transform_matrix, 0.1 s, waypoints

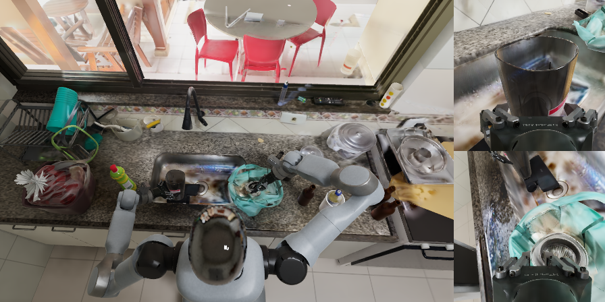R 389 -133 92, -17 58 -79, 86 -31 -41, 23. L 430 292 10, 54 -61 -59, -72 -69 6, 94. Camera -121 -31 1287, 53 3 -85, 5 -100 -1
right matrix: 0.483 0.858 -0.174 0.389 0.754 -0.306 0.581 -0.133 0.446 -0.412 -0.795 0.092; gripper: 0.023
left matrix: 0.444 -0.717 0.537 0.430 -0.388 -0.694 -0.607 0.292 0.808 0.061 -0.586 0.010; gripper: 0.094

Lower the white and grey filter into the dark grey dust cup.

right matrix: 0.483 0.859 -0.172 0.393 0.755 -0.309 0.578 -0.128 0.443 -0.409 -0.797 0.113; gripper: 0.005
left matrix: 0.443 -0.717 0.538 0.429 -0.394 -0.695 -0.601 0.292 0.805 0.054 -0.591 0.010; gripper: 0.077
